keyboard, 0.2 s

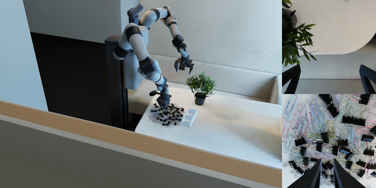R 156 1181 1554, -1 100 0, 56 0 83, 17. L 310 1024 1786, -1 100 3, -95 -2 31, 89. Base. Camera 1248, 0 56 83, 100 0 0

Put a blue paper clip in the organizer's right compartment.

R> a19 f2 w5 q5
